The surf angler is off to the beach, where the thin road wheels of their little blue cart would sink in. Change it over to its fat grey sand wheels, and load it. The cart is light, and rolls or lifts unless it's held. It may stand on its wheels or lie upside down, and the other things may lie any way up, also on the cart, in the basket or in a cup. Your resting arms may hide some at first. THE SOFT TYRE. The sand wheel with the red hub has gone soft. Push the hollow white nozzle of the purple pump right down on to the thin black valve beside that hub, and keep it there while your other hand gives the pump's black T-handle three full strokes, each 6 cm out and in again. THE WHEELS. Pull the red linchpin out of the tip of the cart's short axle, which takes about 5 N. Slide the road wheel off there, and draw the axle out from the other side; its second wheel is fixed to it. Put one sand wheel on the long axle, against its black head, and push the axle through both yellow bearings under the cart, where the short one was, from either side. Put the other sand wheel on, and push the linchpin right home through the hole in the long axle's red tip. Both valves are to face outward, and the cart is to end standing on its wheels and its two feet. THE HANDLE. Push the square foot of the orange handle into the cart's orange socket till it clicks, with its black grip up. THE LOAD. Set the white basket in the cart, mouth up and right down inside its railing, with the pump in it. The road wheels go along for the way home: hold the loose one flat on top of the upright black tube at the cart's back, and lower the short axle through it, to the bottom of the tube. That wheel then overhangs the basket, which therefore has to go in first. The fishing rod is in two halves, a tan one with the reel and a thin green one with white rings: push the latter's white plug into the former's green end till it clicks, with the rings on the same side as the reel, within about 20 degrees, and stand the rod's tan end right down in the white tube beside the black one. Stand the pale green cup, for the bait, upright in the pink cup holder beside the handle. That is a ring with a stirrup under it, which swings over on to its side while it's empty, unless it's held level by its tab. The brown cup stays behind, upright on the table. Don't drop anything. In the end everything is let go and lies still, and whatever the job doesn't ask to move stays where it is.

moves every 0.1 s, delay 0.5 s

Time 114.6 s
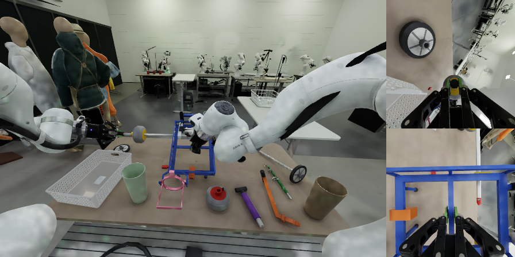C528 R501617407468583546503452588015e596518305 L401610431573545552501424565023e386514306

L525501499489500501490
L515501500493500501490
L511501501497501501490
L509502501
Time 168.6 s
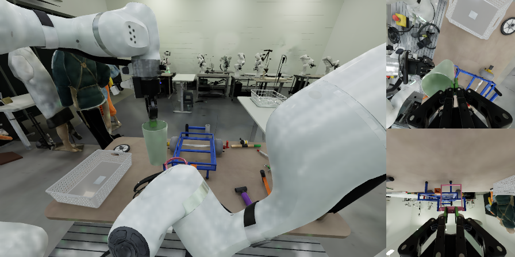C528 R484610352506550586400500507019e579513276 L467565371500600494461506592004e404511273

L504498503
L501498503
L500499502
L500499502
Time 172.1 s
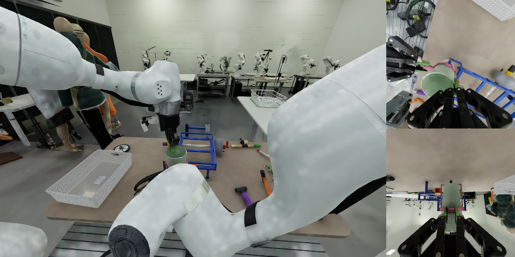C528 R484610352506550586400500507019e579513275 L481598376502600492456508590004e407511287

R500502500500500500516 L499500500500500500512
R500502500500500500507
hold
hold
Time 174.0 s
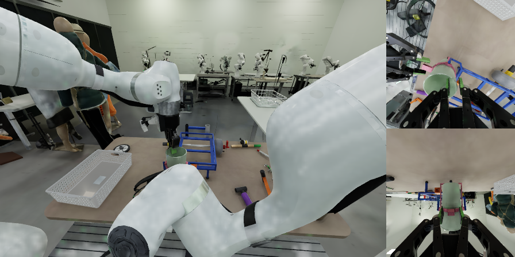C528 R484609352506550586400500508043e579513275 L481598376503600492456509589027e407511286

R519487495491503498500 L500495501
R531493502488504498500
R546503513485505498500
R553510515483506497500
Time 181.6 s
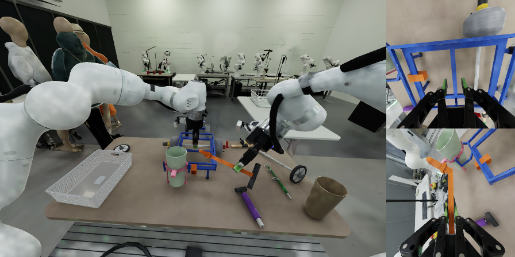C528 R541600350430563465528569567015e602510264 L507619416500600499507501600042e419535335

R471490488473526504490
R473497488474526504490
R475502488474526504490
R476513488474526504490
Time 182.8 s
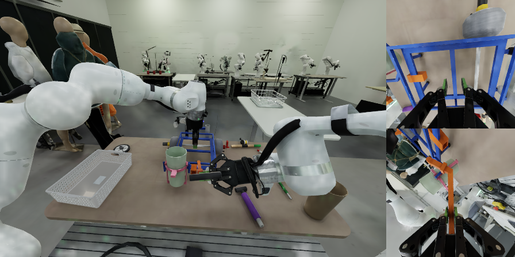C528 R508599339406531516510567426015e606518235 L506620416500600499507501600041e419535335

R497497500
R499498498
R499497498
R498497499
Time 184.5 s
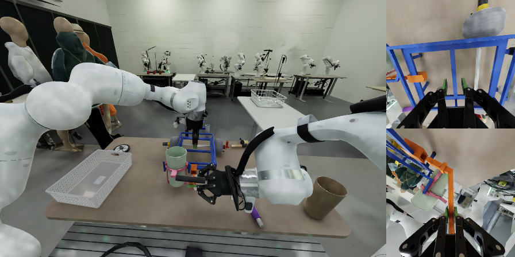C528 R498608341408530525494552415015e602513248 L506621416499600499507501600041e419535336

L501510501501499500500
L500505501501499500460
L500502501501500500460
L501500501501500500461
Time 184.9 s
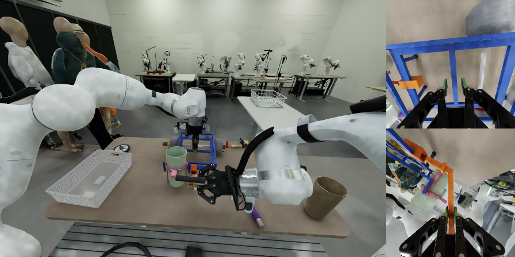C528 R498608341408530525494552415015e602513248 L507628416500600498507502600041e419537337

L500500501501500500471
L500500500501500500481
L500500500501500500485
L500500500501500500485
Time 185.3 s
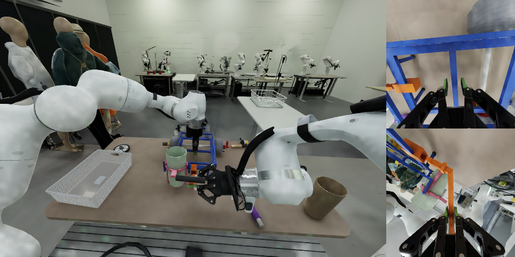C528 R498608341408530525494552415015e602513248 L507631416500600499506501600034e419538338

L500500500500500500485
hold
hold
hold
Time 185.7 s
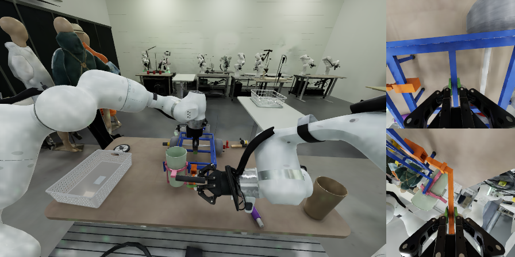C528 R498608341408530525494552415015e602513248 L507631416500600499506501600015e419538338

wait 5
R500500501500498499490
R500501503499497499490
R500501507
R500502508
R500501506
R500500506
R500501507
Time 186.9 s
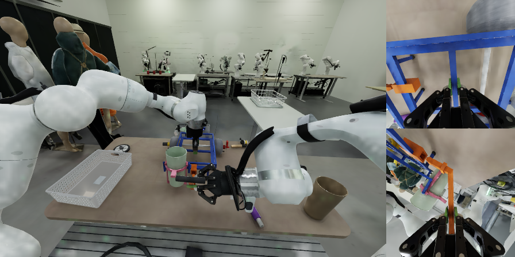C528 R499608341408531523496552415015e602513248 L507631416500600500506500600015e419537338

R500502508
R500501508
R500501508
R500501507
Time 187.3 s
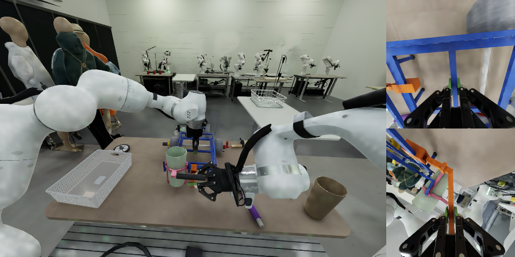C528 R499608344408531522496551414015e600512250 L507631416500600499506501600015e419538338

R500501507
R500501508
R500501509
R500501509
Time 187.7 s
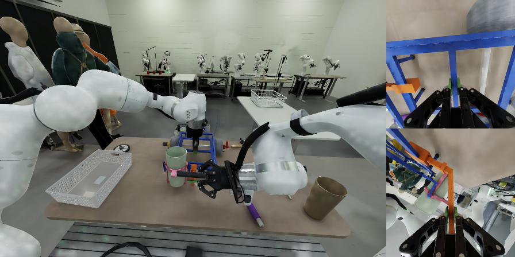C528 R499608346408531522496551414015e599512253 L507631416500600499506501600015e419538338

R500501508
R500501507
R500501507
R500501508
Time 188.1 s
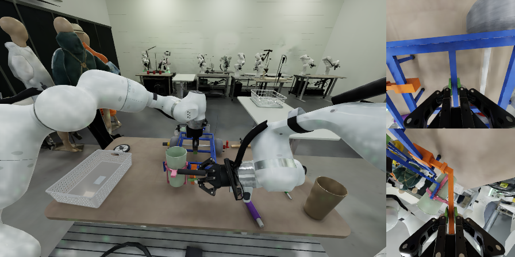C528 R499608349408531522496551414015e599511255 L507631416500600499506501600015e419538338

R500501508
R500501508
R500501508
R501501507
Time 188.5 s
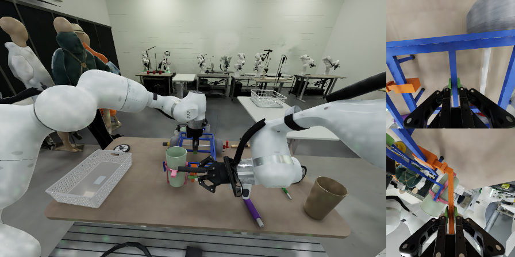C528 R499608352408531522496551414015e598511258 L507631416500600499506501600015e419538338

R501501506
R501501504
R501502503
R501502503
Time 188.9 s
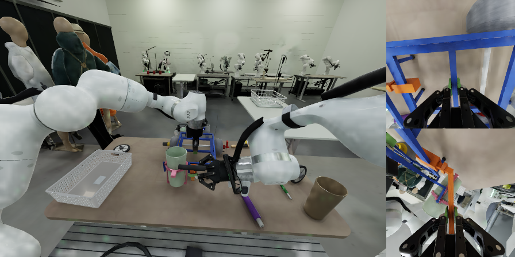C528 R499608354407531522497551414015e597511260 L507631416500600499507501600015e419538338

R501502503
R500501502
hold
hold
R500503502
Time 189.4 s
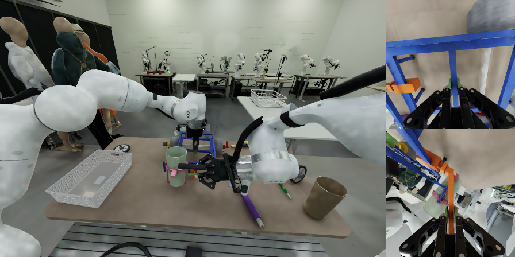C528 R499608355407531522497551414015e597511261 L507631416500600499507501600015e419538338

R500503502
R500503501
R501503500
R501503499
R501503499
R501503499
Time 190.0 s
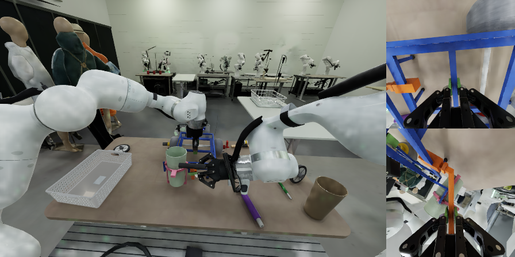C528 R499608356407531522497551414015e596511261 L507631416500600499507501600015e419538338

R501503499
R502520516
R502522518
R504519515
R510519511500503495490e497500512 L500501496
R509518511500502496490 L500501497
R509515508500502496490 L500501496
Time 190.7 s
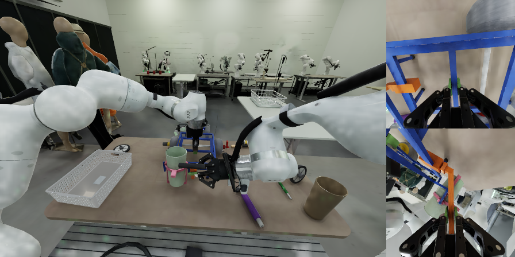C528 R499608357407530522497552414015e596510263 L507631416500600500506500600015e419538338

R510513507499503496490e499500505 L500501496
R509513507499503496490 L500501496
R509512506499503496490 L500501496
R509510505500503497490 L500501496
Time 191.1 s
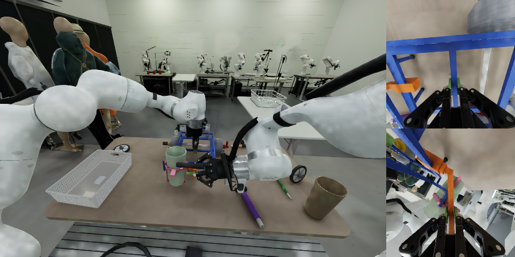C528 R497610359406528520497552414015e594510268 L507631417500600500506500600015e419538338

R500500500500500500490 L500501496
L500501496
R500499499 L500501496
L500501496
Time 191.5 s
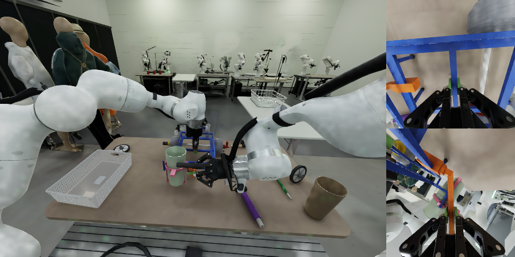C528 R498610359406528520498552414015e594510269 L507631417500600500506500600015e419538338

L500501496
L500501496
L500501497
L500501497
L500501497
L500501497
L500501497
L500501497
R500500500500500500524 L500501497499500500524
R500500500500500500524 L500501497499500500524
R500500500500500500524 L500500497499500500523
R499499498500500500516 L499499501501500500515
R499499498500500500507 L499500502501500500506
hold
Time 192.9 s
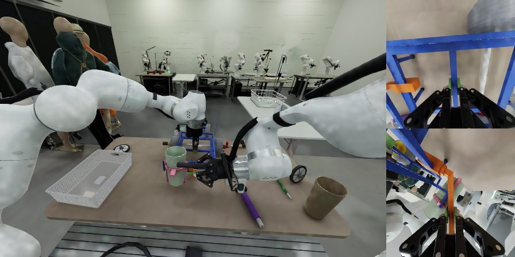C528 R498610359406529520498552414015e594510268 L507631417500600500506500600015e419538338

hold
hold
hold
hold
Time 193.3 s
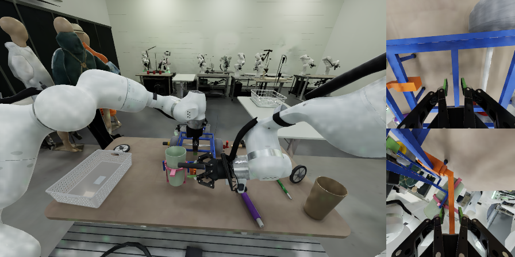C528 R498610359406529520498552414039e594510268 L507631416500600499506501600039e419537338

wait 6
R507497498 L500491500
R515495496 L500483500
R523493494 L499475499
R525492494 L499473498
R526493494501497498515 L493474497500504501500
R527493494503495495515 L488475496499509502500
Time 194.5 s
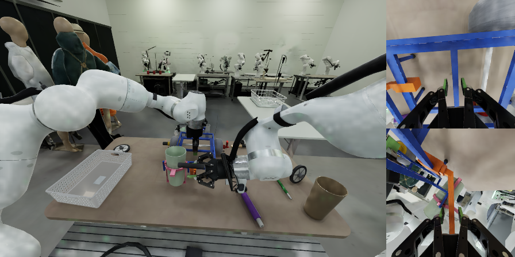C528 R498610359406529520497552414039e595510267 L507631416500600500506500600039e419537337

R533498493506488489513 L469478490498515502500
R539503491510482484500 L453481486498520502500
R541509494512478479500 L438485484497521501500
R538512495513477476500 L437488483496521501500
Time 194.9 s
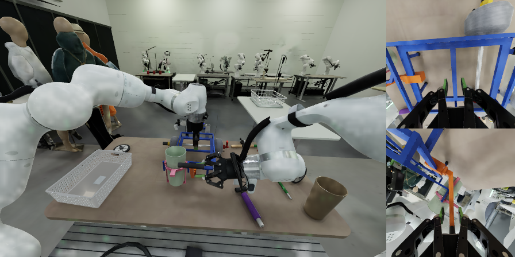C528 R507607356407530521498552415040e598511259 L507621416500600501507500600039e418535335

R533515496513476474500 L438494483495521500500
R532515497513476474500 L437496483494521500500e488478461
R530516497513476474500 L436497483494521498500
R529515498513476473500 L437497484494520497500
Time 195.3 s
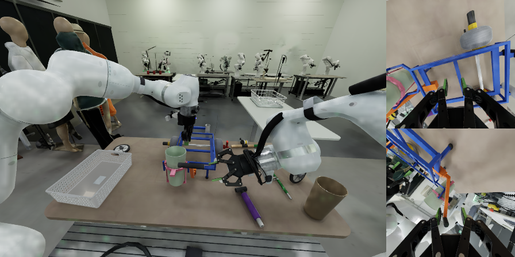C528 R522608353411546507525561425054e600512252 L492612413496600499531502595039e412527328

R530515499513477473500 L437500484494519497500
R531515499512477472500 L437501484494520496500
R533518498510478474500 L438502484495520495500
R534520499509479475500 L437502483495519494500
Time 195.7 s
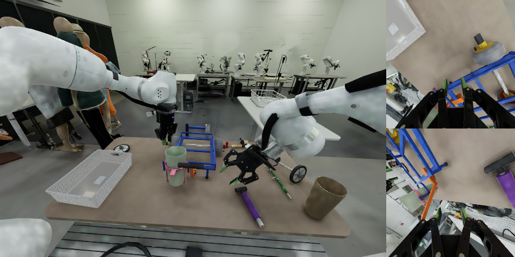C528 R536614352435576492570556455054e598512251 L465609407494600493560510579039e404517314

R532522499507485482500 L438504483497519493500
R528523498505490487500 L439505484498519492500
R521519498503494493500 L438506482501519491500
R514514499502497496500 L439507482503519491500
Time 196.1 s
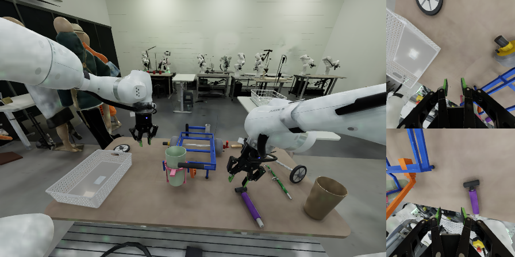C528 R548620351473596493596526495054e595513248 L438609401495599485582512556039e402512301

R507506500 L439508481506518491500
R504502500 L441509481508517492500
L442510482509515493500
L444511482509513494500
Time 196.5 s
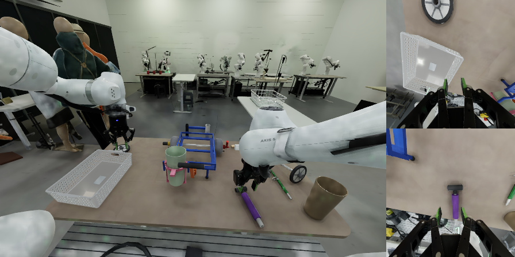C528 R559629350498600499599502516054e592514247 L411611394500598482595506529039e401511292

L454511485507510495500
L462510487506507496500
L476507492504505498500
L483505495503503499500
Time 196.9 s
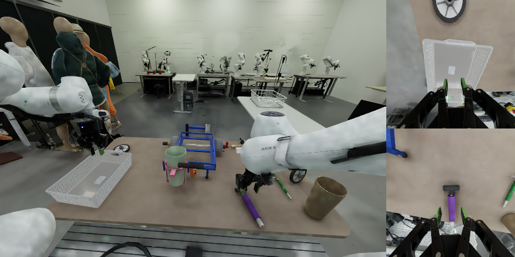C528 R562632350500600501598500518054e592514247 L384615387507599489600494503039e400510284

L494502498
L498500499
Le495500498
Le495500498
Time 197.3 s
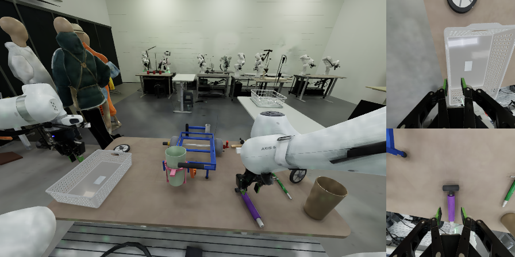C528 R562632350500600501598500518054e592514247 L365620381511599497599488488039e399510280

hold
hold
hold
hold
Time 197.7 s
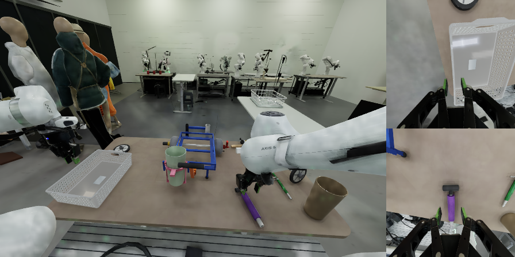C528 R562632350500600501598500518054e592514247 L362621380512599498598488486039e398510280

R500507501 L501507500
R499514501 L502514501
R500521501500499500500 L502520502
R500522500 L502521503499500499500
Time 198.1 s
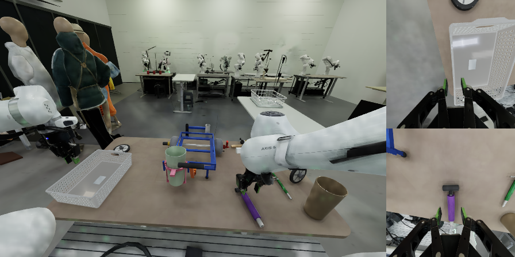C528 R562632350500600500598500518054e591514247 L362620380512599498598488486039e397510279

R500519501 L502518502
R499517501 L502517501
R500513501 L502513501
R500510500 L502511500
R500505500500500500460 L500505501501500500461
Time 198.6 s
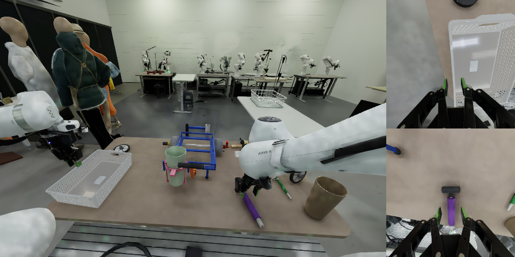C528 R562638350501600500598500519054e591513252 L363626380512599498598488486039e396510281

R500502500500500500460 L500502501500500500461
R500500501500500500460 L500500501500500500464
R500499501501500500460 L500499500500500500474
R500500500500500500467 L500500500500500500483
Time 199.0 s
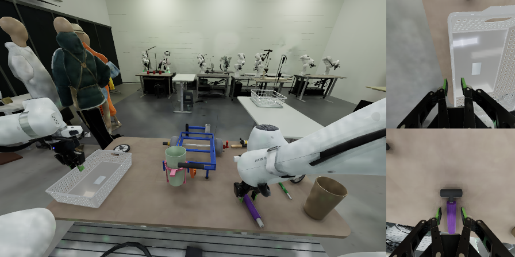C528 R562644350500600500598500519054e590512257 L364633380512599497598487486039e395510285

R500500500500500500474 L500500500500500500493
R500500500500500500474 L500500500500500500493
R500500500500500500474 L500500500500500500493
hold
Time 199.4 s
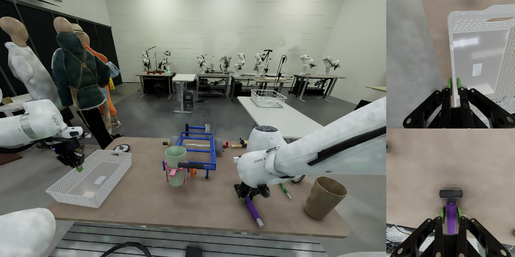C528 R562645350500600499598500520030e590511258 L364634380512599498598487486012e394510285

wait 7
R500493500 L503492505
R500486500 L506484510
R500477500 L513468519500499500493
R499474499 L517459524
R500470504 L525451529499499499493
R500466508499501500490 L530450530
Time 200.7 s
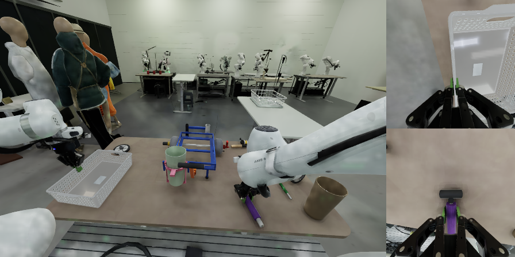C528 R562645350500600500598500520026e590512257 L364633381512599498598488486007e394510285

R503461524499503500490 L536451530500499500493
R505458537499504500490 L539454529500498500493
R506462548499505500490 L544458526
R505467551499505500490 L546459525
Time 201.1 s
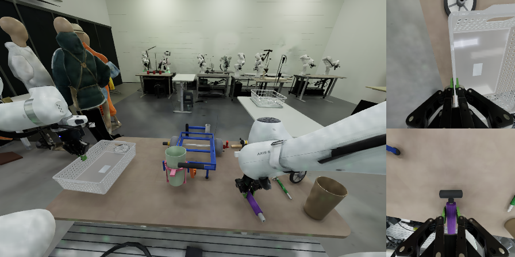C528 R562636351501600500598499519026e591513252 L370620389512599499598488487007e396510284

R505469547499506499490 L551463524
R506467542499508499490 L553465522499498499493
R504467530499507500490 L556469520
R502470520500504500490 L558471519
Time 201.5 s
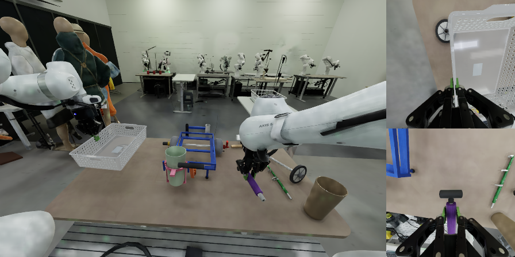C528 R563620363500600500599500515026e590512253 L385599401512599500599488489007e397510286

R501479511 L561477517
R501485509500501500490 L561480516500499500493
R500494505 L563486514
R501498502 L564489512
